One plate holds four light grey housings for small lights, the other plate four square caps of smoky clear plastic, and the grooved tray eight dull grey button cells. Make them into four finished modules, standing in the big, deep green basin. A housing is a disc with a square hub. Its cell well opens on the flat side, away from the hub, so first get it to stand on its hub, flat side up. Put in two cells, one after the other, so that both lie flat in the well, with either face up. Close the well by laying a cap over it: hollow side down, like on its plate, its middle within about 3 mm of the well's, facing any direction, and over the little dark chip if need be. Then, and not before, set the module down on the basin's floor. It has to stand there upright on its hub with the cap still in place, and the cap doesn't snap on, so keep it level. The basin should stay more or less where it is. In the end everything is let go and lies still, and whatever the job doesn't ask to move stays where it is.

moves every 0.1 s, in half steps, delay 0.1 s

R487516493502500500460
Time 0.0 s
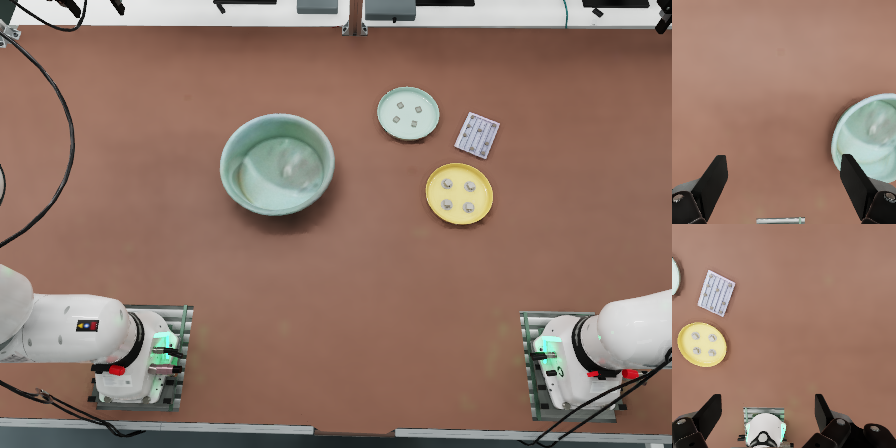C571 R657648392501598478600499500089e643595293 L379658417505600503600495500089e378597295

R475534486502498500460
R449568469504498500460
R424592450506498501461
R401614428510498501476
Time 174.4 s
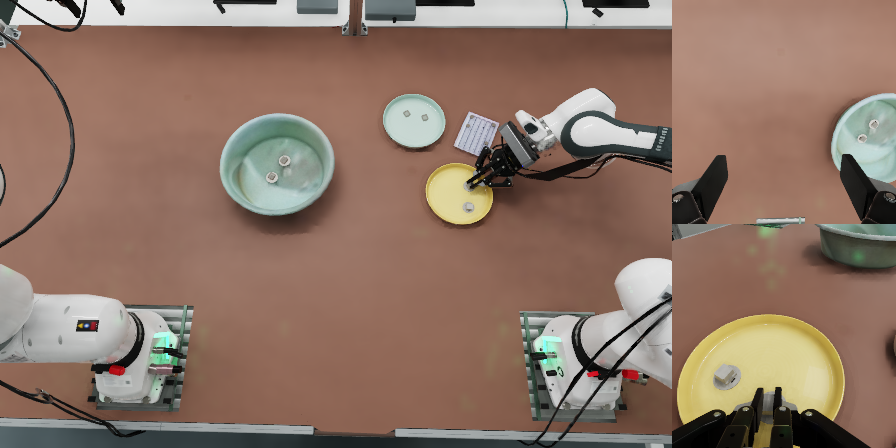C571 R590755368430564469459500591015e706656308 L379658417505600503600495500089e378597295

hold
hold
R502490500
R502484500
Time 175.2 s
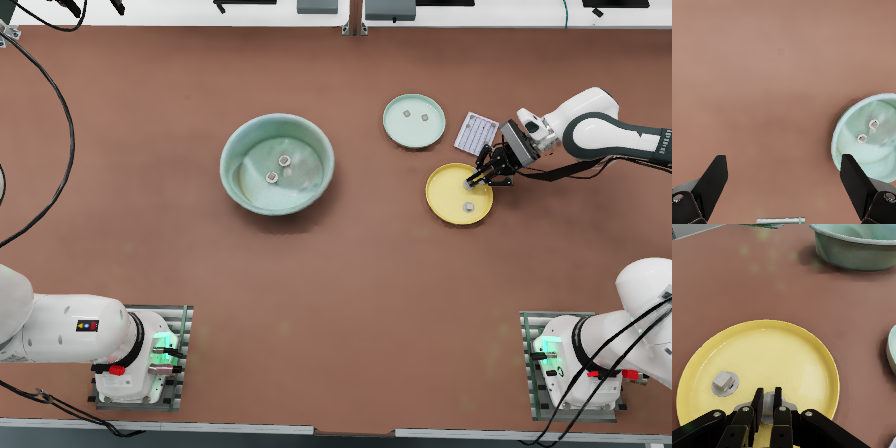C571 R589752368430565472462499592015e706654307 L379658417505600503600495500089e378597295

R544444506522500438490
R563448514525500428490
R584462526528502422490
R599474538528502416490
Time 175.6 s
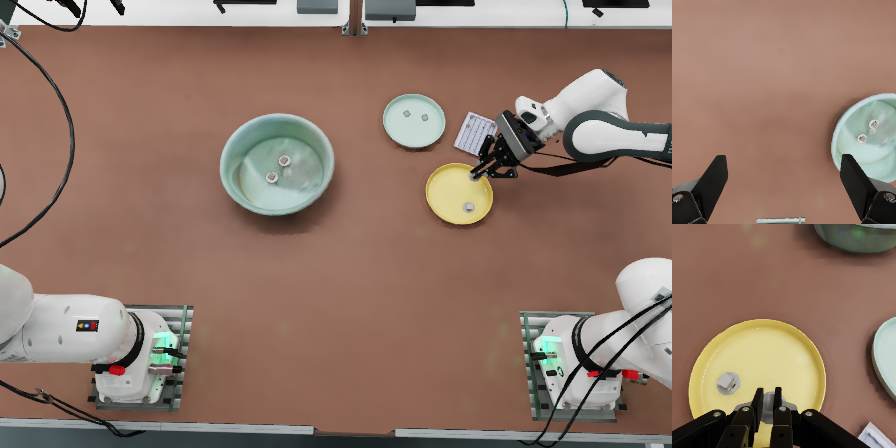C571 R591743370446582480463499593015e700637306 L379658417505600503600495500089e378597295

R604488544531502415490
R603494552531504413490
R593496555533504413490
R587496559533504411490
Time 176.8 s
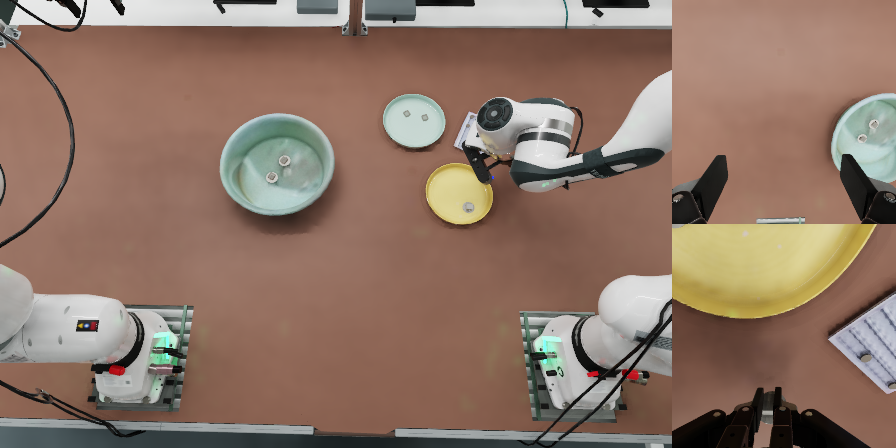C571 R621749380551585516468501595015e649607312 L379658417505600503600495500089e378597295

R492512535511502471490
R489518533508502483490
R491520533505502492490
R495516532505502494490
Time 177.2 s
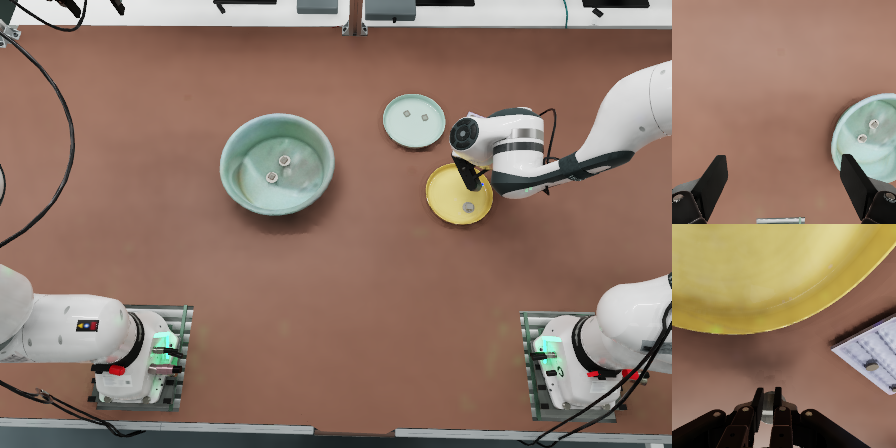C571 R621752381562576519469501595015e644613319 L379658417505600503600495500089e378597295

R495510532505502494490
R491506529505502494490
R487502529505502494490
R485498529505500494490
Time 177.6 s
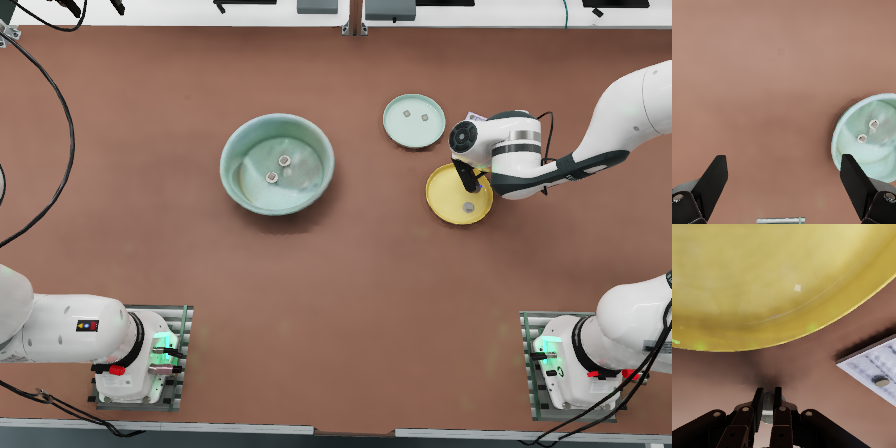C571 R622756382562576519469501595015e645615322 L379658417505600503600495500089e378597295

R485496527504500496490
R487498527
R488498525
R488498525
R488498525
R488498525
R488498525
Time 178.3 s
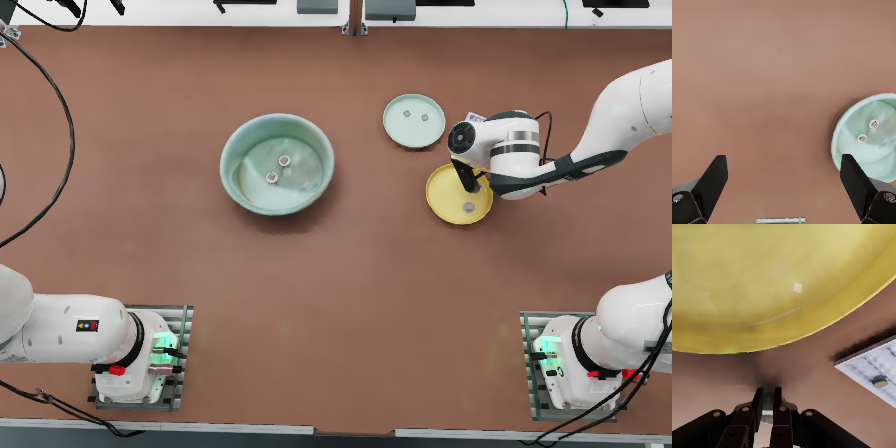C571 R622757382562576519469501595015e644616322 L379658417505600503600495500089e378597295

R488498521
R490498515
R495498508
R498498504
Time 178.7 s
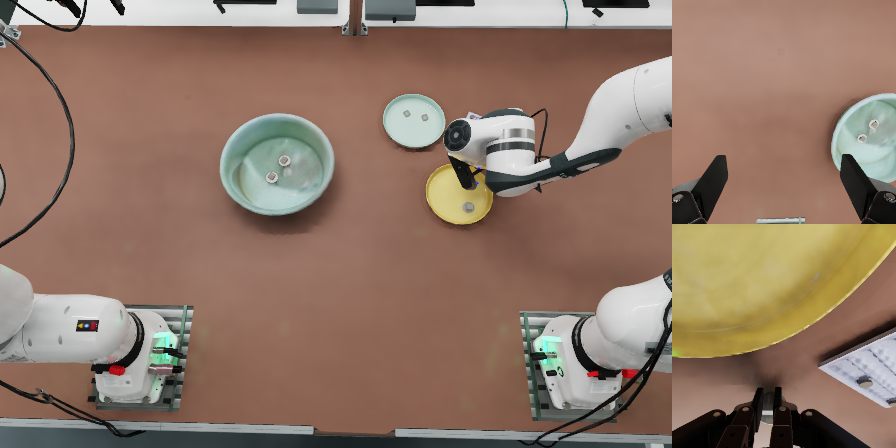C571 R621757385563575520469500595015e643617323 L379658417505600503600495500089e378597295

hold
hold
hold
R500498500500500498535
R500498500500500498535
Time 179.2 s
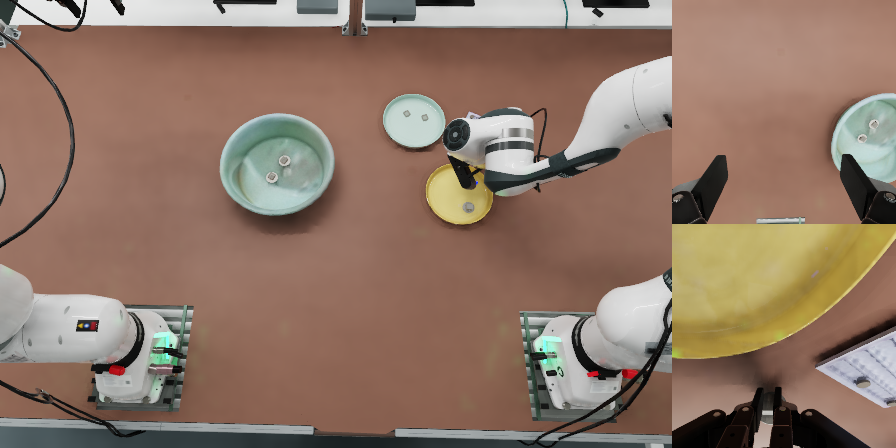C571 R621757385563575520469500595015e643618324 L379658417505600503600495500089e378597295

R500498500500500498535
R500496500500500498525
R502492502500500498513
R502490502
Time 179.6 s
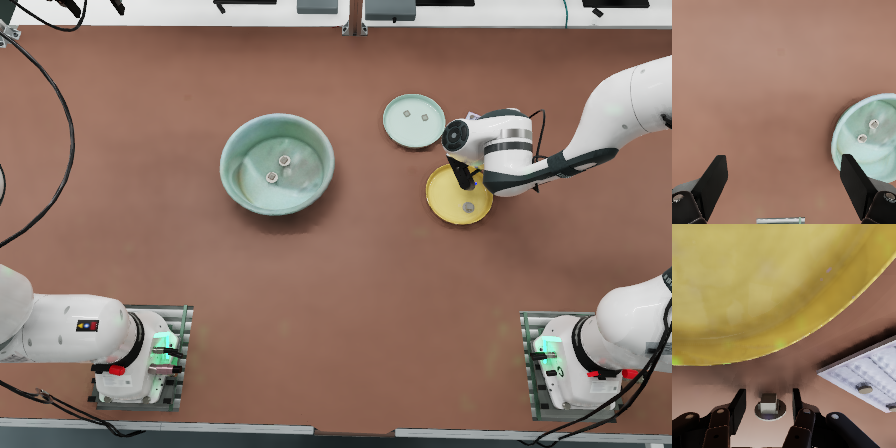C571 R620758385563575520470501595049e643618324 L379658417505600503600495500089e378597295

R504490502
R504490502
R504490500
R502490500
R502492500
R502492500
R508482503
R516472504
R525464507
R537456510
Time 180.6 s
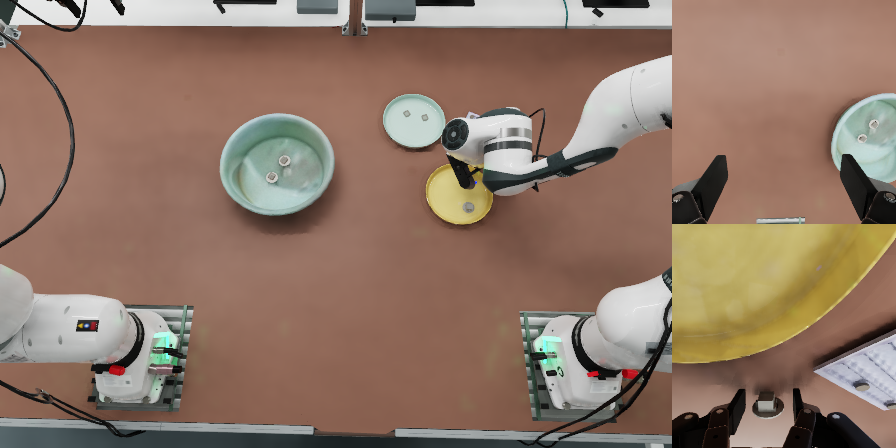C571 R621757385563575520470500595050e643618324 L379658417505600503600495500089e378597295

R541456508
R540460506
R528468499498498500460
R517476492498496502460
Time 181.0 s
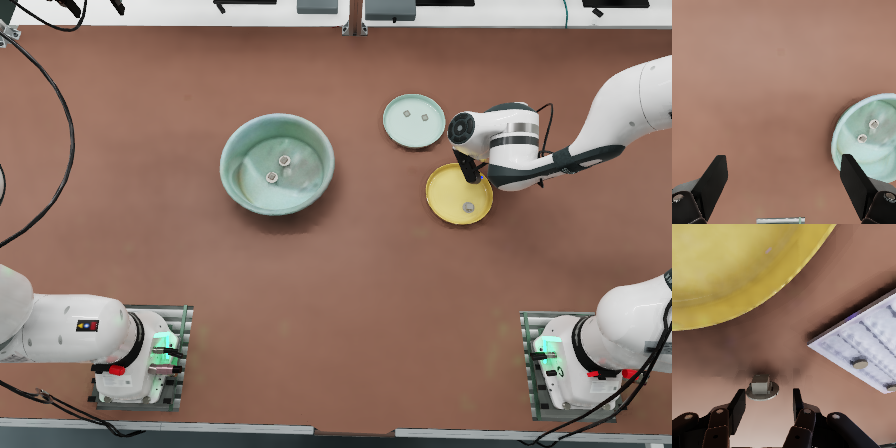C571 R625754388564574520471500596050e644617323 L379658417505600503600495500089e378597295

R509478489498496502460
R507480489498496502474
R509480489498496502489
R509480489
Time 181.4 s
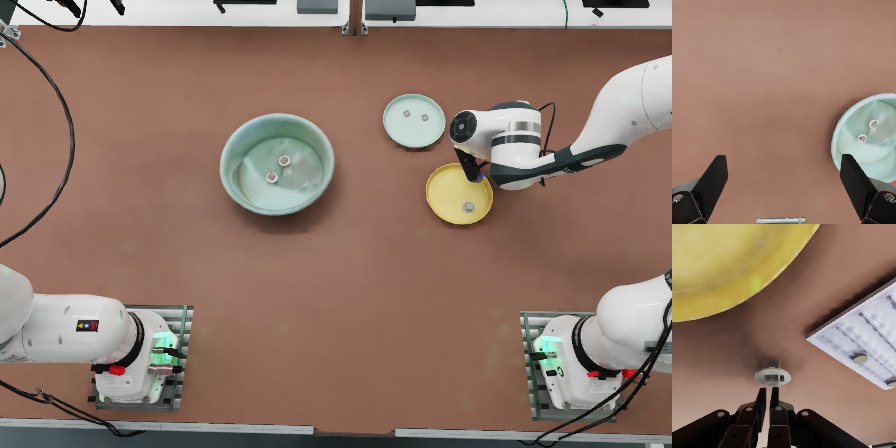C571 R625754388564574519472499596009e645617323 L379658417505600503600495500089e378597295

R509480489
R509480487
R509480487
R509480489
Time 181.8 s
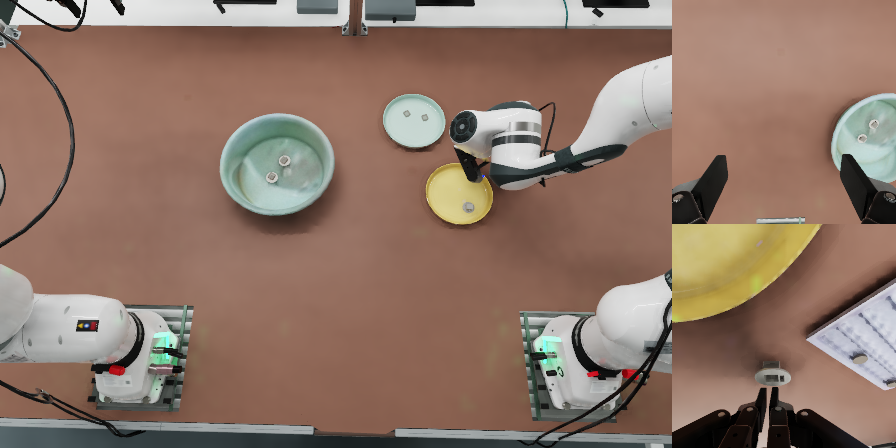C571 R625754388564574520471499596009e645616323 L379658417505600503600495500089e378597295

R509480489
R507482491
R507484489
R497486486
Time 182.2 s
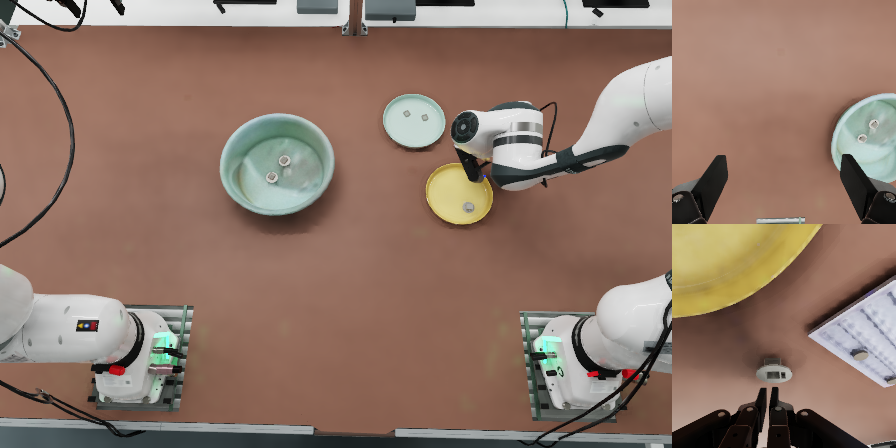C571 R626754388564574520471499596009e645616322 L379658417505600503600495500089e378597295

R488486483
R478486480
R470488479
R466490477
R466490475
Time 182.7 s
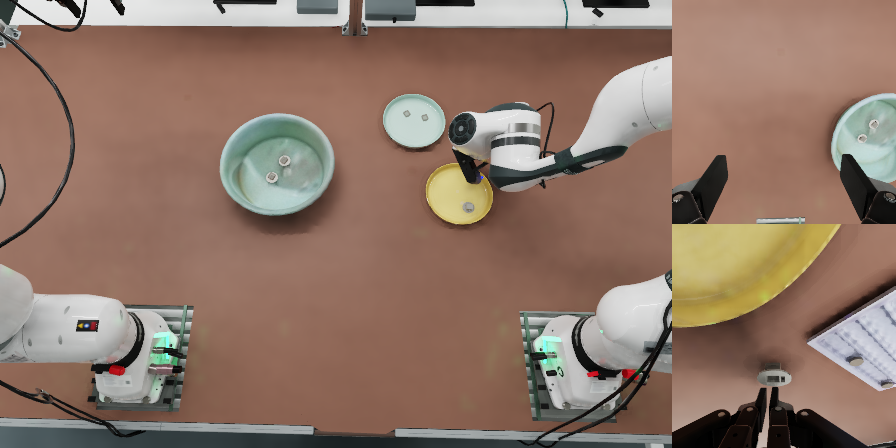C571 R623753388563575521469499595009e644616322 L379658417505600503600495500089e378597295

R466492475
R466492475
R476488480
R486484483
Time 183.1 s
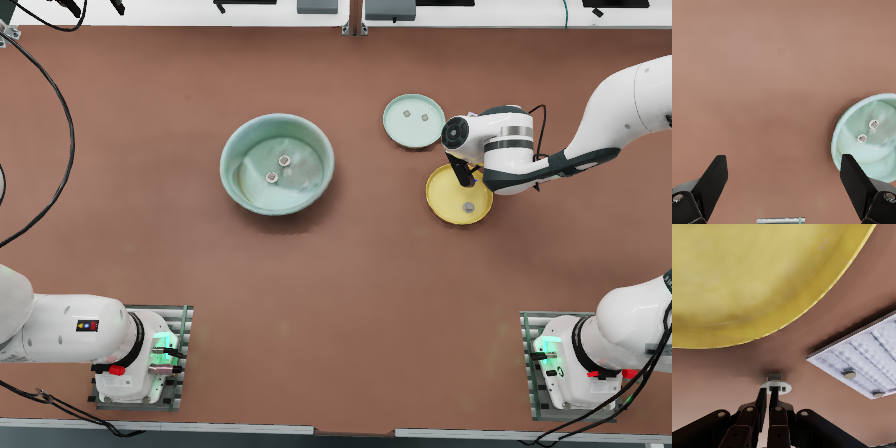C571 R618754386563575522468499595009e642616322 L379658417505600503600495500089e378597295

R493480487
R499476490
R505474488497518506500
R512472485495528514500
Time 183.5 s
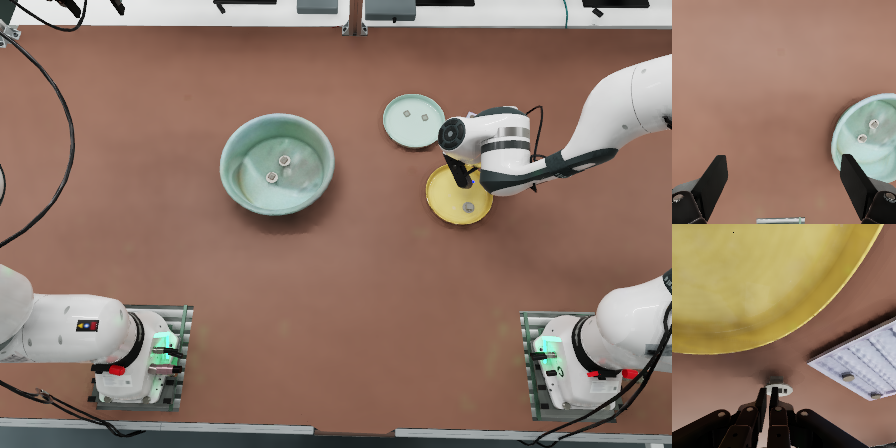C571 R617753385563575521468500595009e641615322 L379658417505600503600495500089e378597295

R518470484493544525500
R524472482495552534500
R526474484498562542520
R526478484499566546520
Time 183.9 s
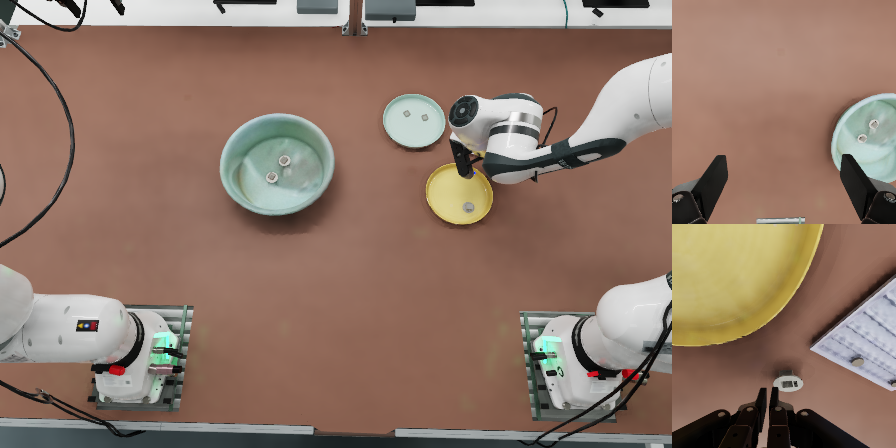C571 R619752382557582506488500599009e645614320 L379658417505600503600495500089e378597295

R520478484505572551519
R516480483509576551507
R512480479515576548500
R512482475518576544500
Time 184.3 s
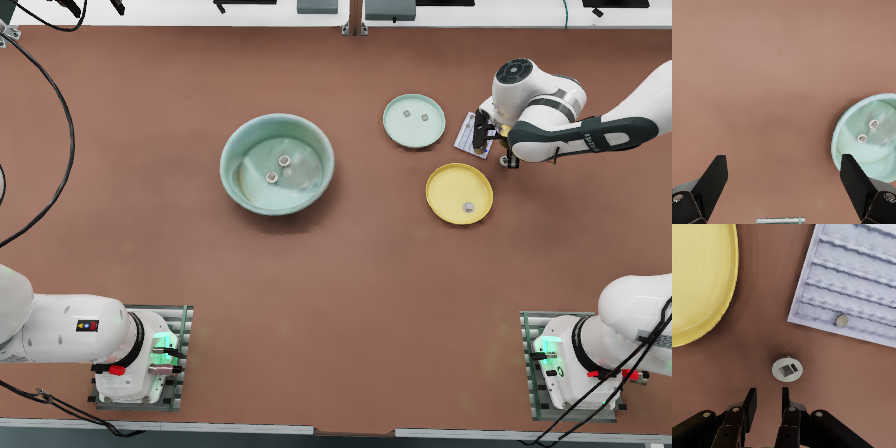C571 R622751382533594491524501597028e654610315 L379658417505600503600495500089e378597295

R511482473520570538500
R511480473523568534500
R510480477523560528500
R510480477522552522500
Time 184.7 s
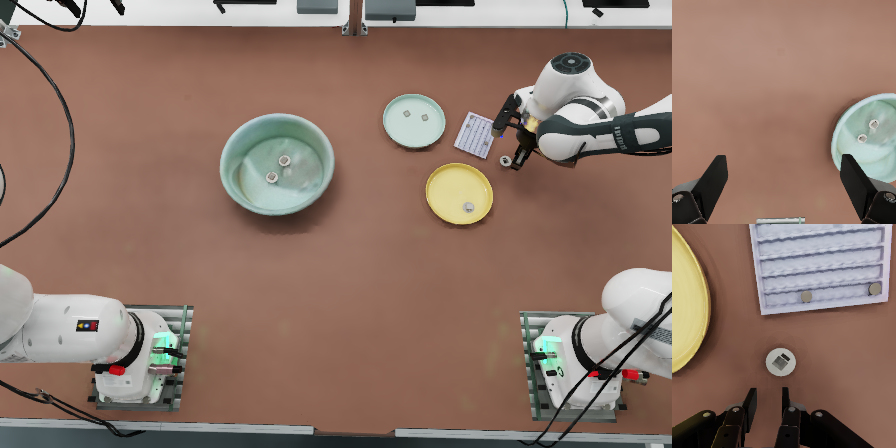C571 R623750381508599493556502583028e661606308 L379658417505600503600495500089e378597295

R510482479515536512500
R506482482508522505500
R503484486504512500500
R499484492502508498500
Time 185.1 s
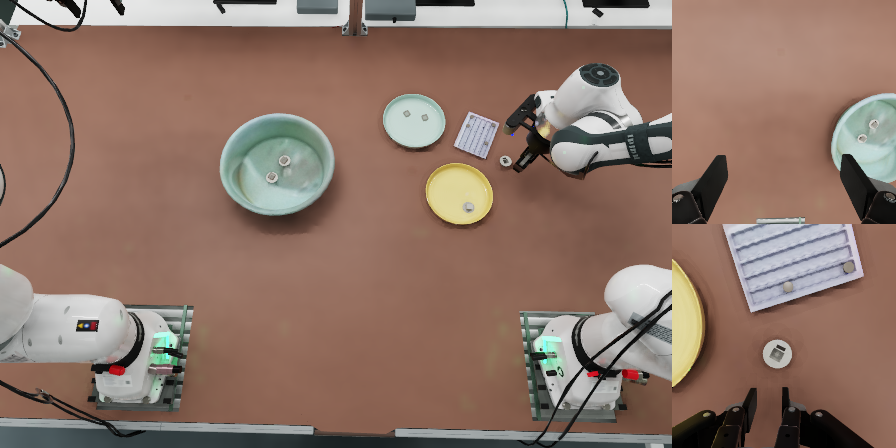C571 R625750380499600499568501573028e662603303 L379658417505600503600495500089e378597295

R501484494502506498500
R501484494502506498500
R503486494502506498500
R503486494502506498500
R503486494
R503486494
R503486494
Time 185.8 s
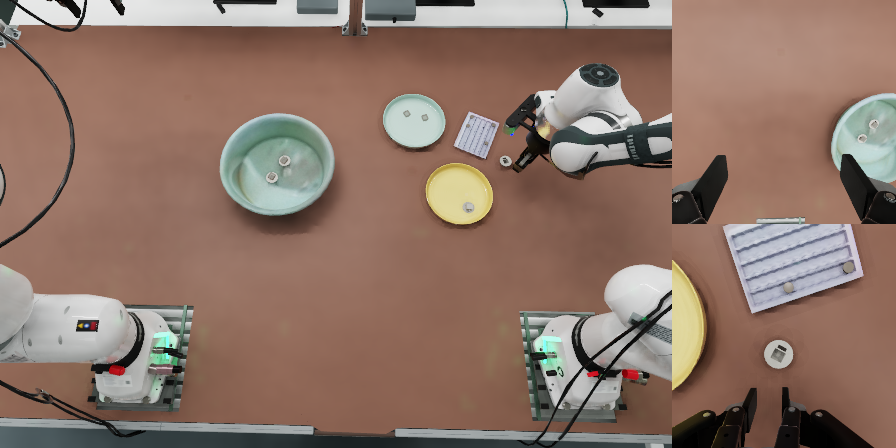C571 R624750379499600499569501572028e661603302 L379658417505600503600495500089e378597295

R503486494
R504488496
R504492496
R502496498
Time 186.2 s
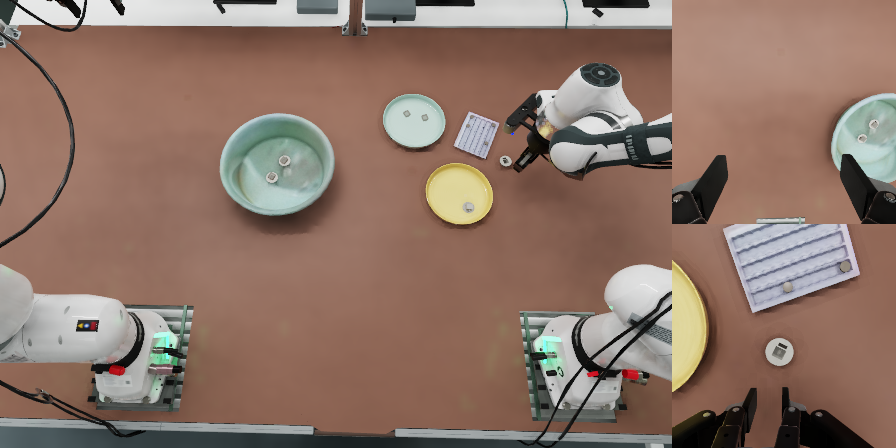C571 R624748379500600500570500571028e659602301 L379658417505600503600495500089e378597295

hold
hold
hold
hold
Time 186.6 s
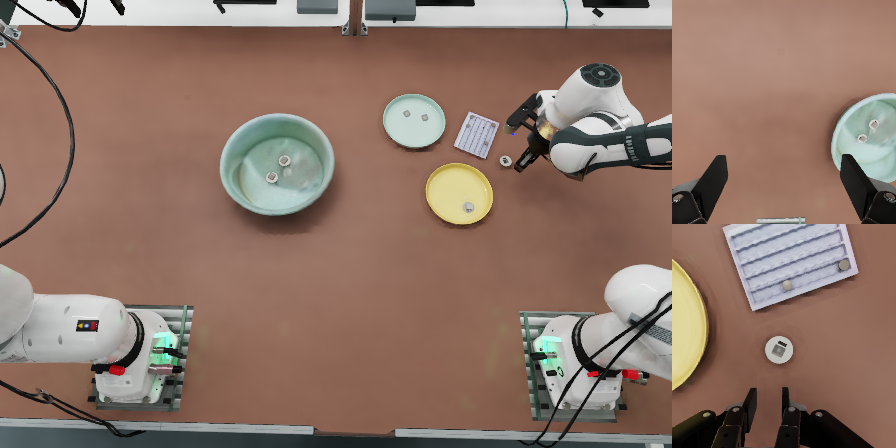C571 R624748379501600500571500571028e659601300 L379658417505600503600495500089e378597295

hold
hold
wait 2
R495502508500516502500
R491502513500534502500
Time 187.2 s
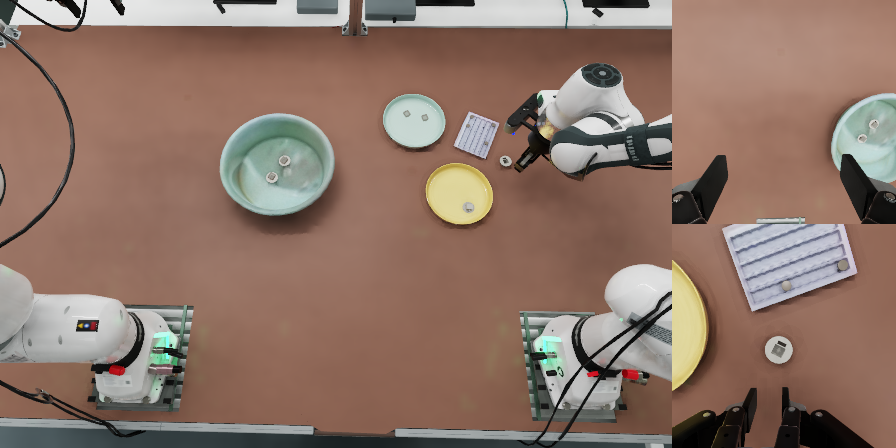C571 R624748379500600500571500570028e659601300 L379658417505600503600495500089e378597295

R484504525500556500500
R476504536500572500500
R467506551500586498500
R458506562500596500500
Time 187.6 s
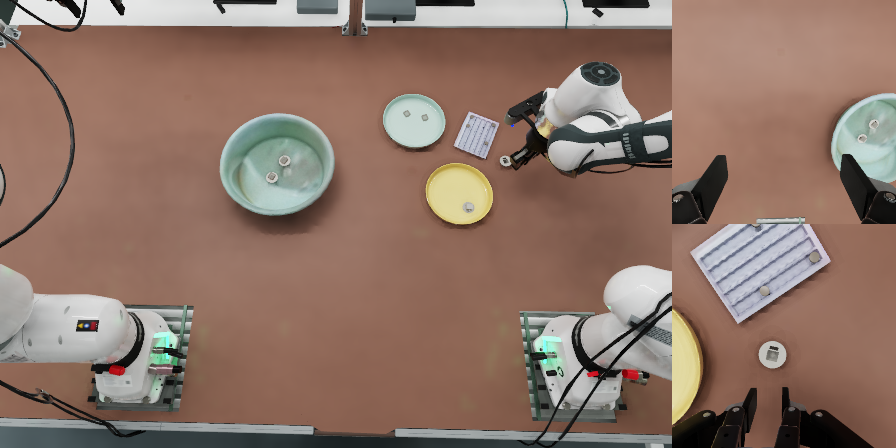C571 R623748380499600500588500547028e657601301 L379658417505600503600495500089e378597295

R453508572498604500500
R451512574498608502500
R451518572496612502500
R455524566494614503500
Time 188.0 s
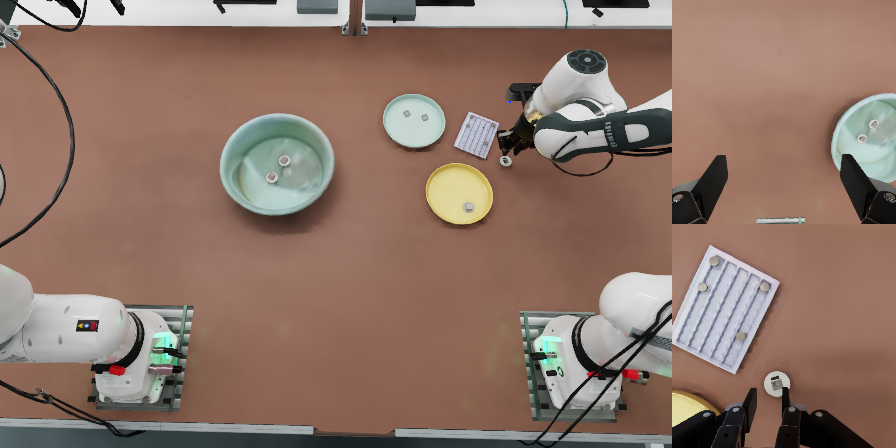C571 R616746389500600503600500495028e652603305 L379658417505600503600495500089e378597295

R460528558492612503500
R466530555492608501500
R473530548492600501500
R476530542492594499500
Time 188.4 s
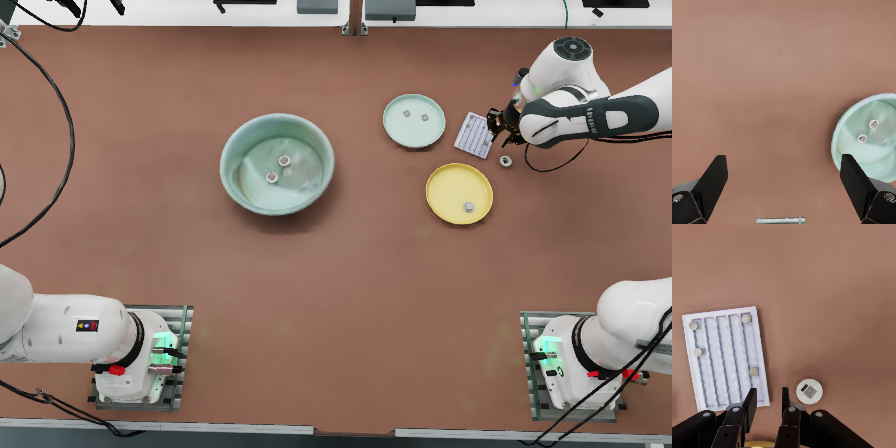C571 R610746397499600504580503440028e648605310 L379658417505600503600495500089e378597295

R483528532492580499500
R487528527492570499500
R494538518492546499500
R499548512492526497500
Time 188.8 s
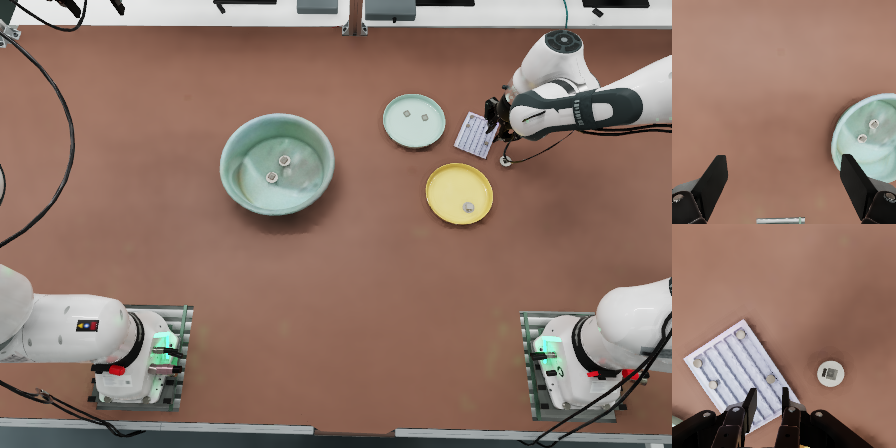C571 R607746401499600503549503413028e644607313 L379658417505600503600495500089e378597295

R501556508492512497500
R501558506492504497500
R501556508494502497500
R501550510
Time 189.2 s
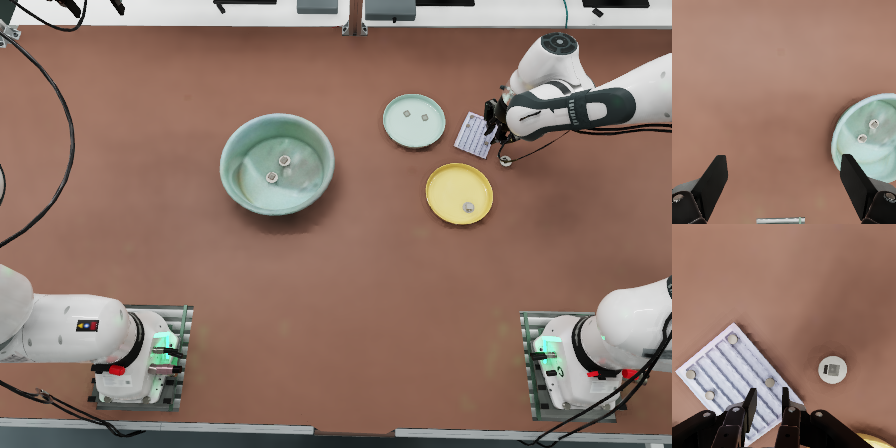C571 R607750401499600501542502409028e644609315 L379658417505600503600495500089e378597295

R501546512
R501542510
R503538510
R503534510
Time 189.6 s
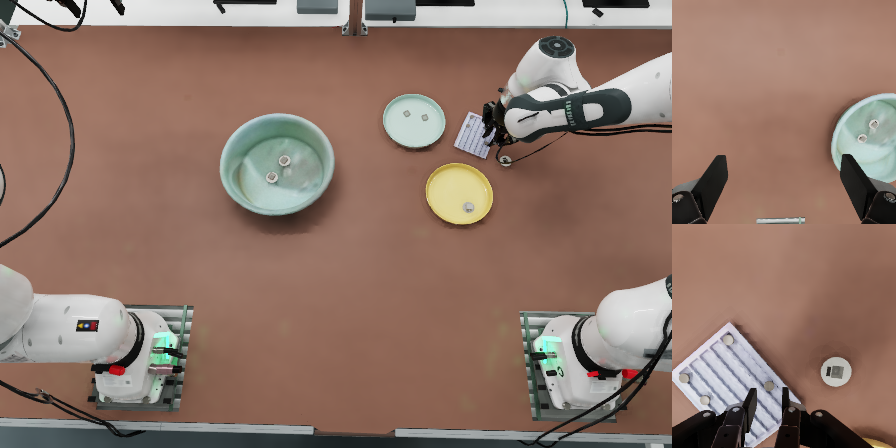C571 R606752401498600501541501409028e644611317 L379658417505600503600495500089e378597295

R503532510
R503530510
R503528510
R503522506
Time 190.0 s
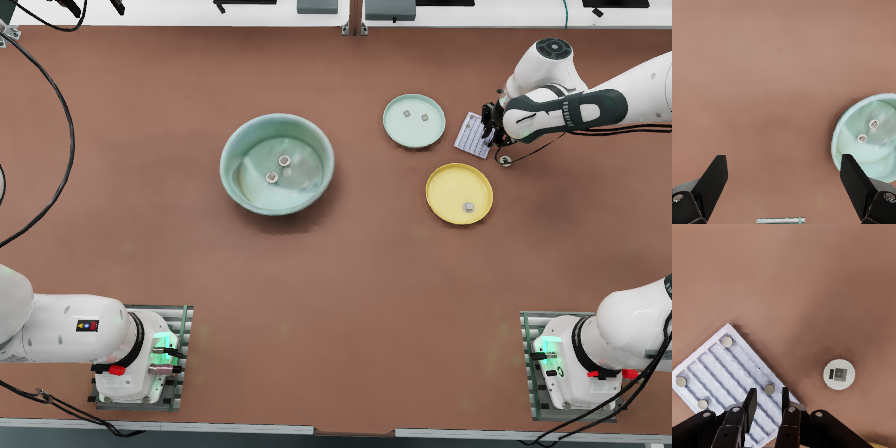C571 R606754402499600500541501409028e643612318 L379658417505600503600495500089e378597295

R504512504
R506502503
R506496501
R506496499
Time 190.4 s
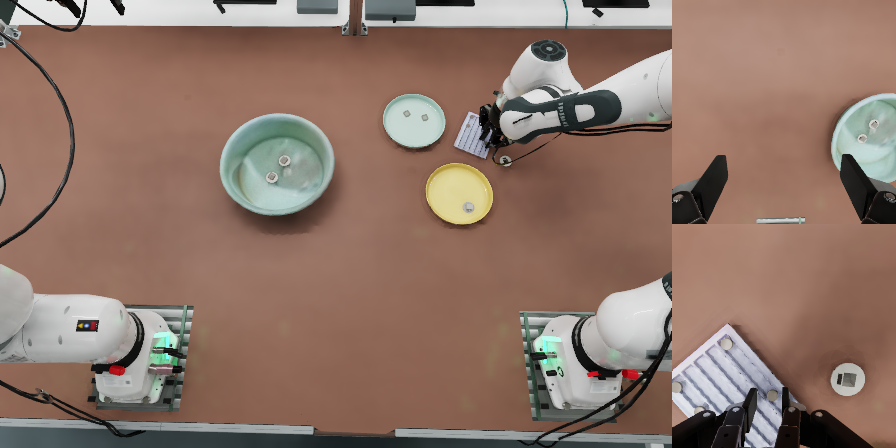C571 R606757403499600500542500409028e643614320 L379658417505600503600495500089e378597295

R506496499
R506498499
R506498497
R506498497
R506498497
R506498497
R506498497
R504498496
R504498496
R502498496
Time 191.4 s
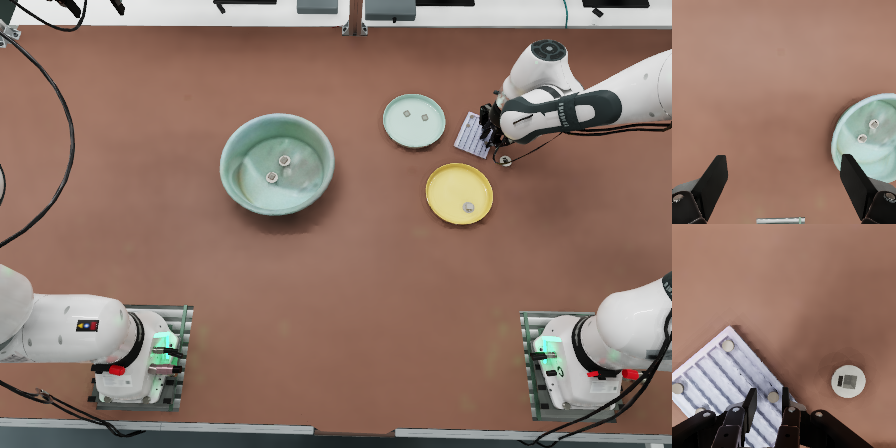C571 R606757403500600500542500409028e643614320 L379658417505600503600495500089e378597295

R502498496
R502498496
R502498496
R502496496
R502496498
R500496498
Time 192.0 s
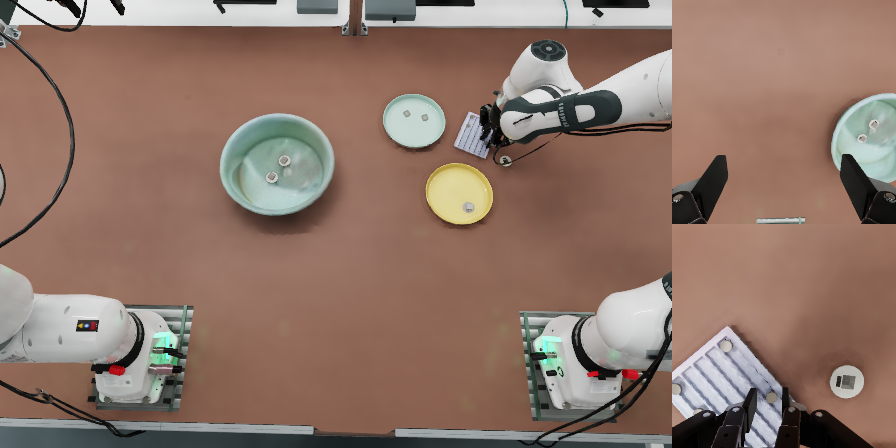C571 R607757403500600500542500409028e643614320 L379658417505600503600495500089e378597295

R500496498
R500496498500500500472
R502496498500500500472
R502496498500500500473
R502498496500500500488
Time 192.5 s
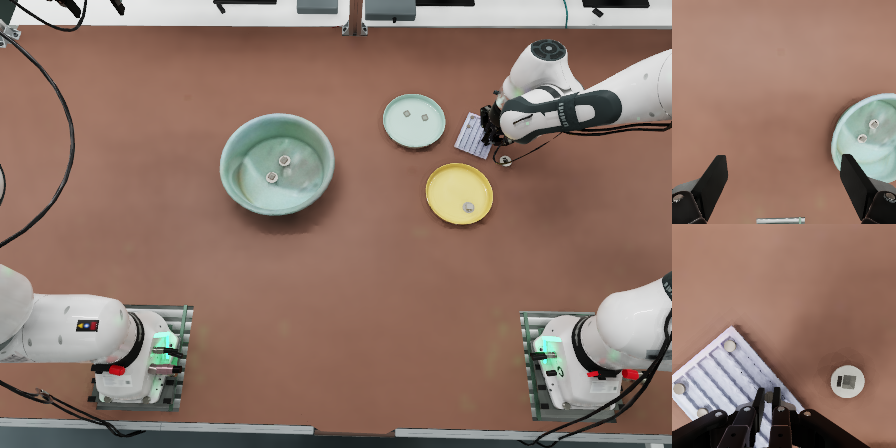C571 R607757403500600500542500409011e643614320 L379658417505600503600495500089e378597295

R502498498500500500490
R502498498500500500490
R502498498500500500490
R500498498
R500498498
R500498498
R500498498
R502478496
R503460494
R525452466
R546450436
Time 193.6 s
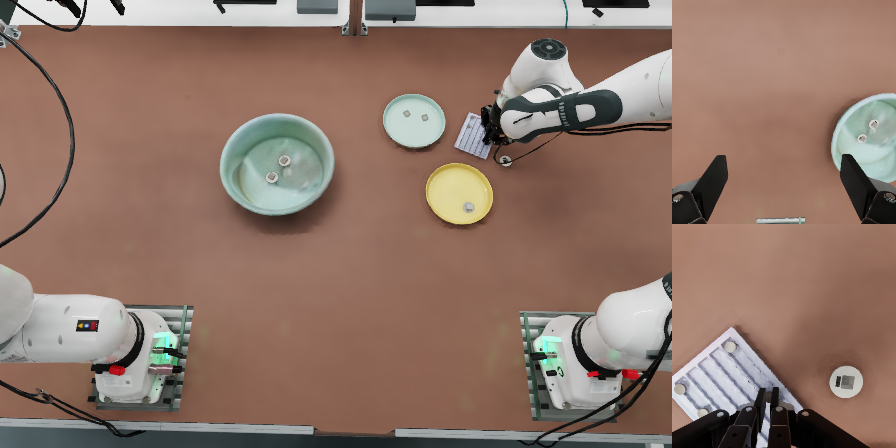C571 R607756403501600500542500409010e643613319 L379658417505600503600495500089e378597295

R559460411
R566472396
R553486409
R539496427501498506490
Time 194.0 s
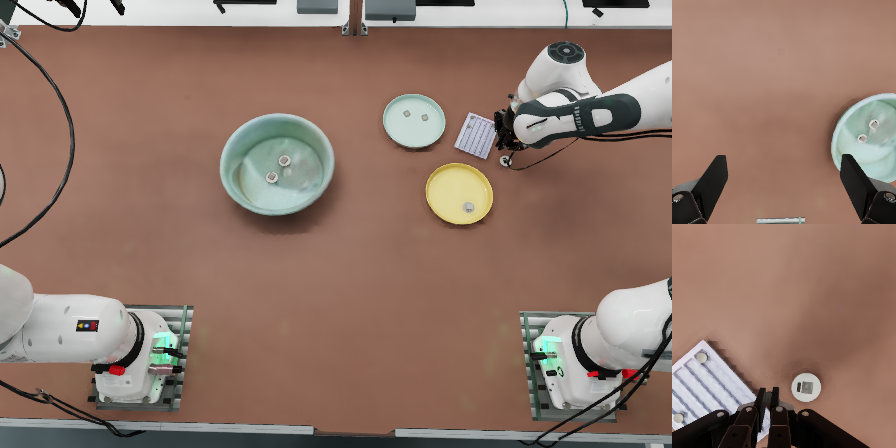C571 R615752395503600499541498409010e644607313 L379658417505600503600495500089e378597295

R519504452501498506490
R505510470501496506490
R498510484501496506490
R497508492503496506490
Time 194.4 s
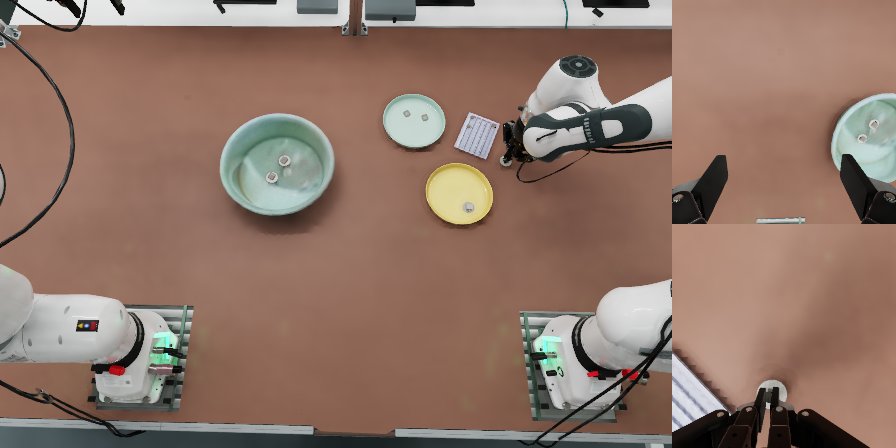C571 R619753388503600499541498409010e645604309 L379658417505600503600495500089e378597295

R496508496503496506490
R498508496504496504490
R498508496
R498508498
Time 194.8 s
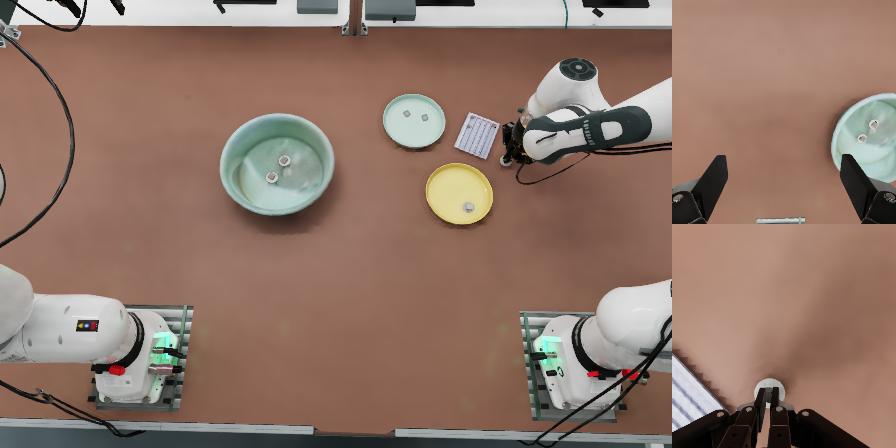C571 R619754387502600499541498409010e645604309 L379658417505600503600495500089e378597295

R498508498
R498508500
R498508500
R498508500
R496508500
R496510500
R496508498
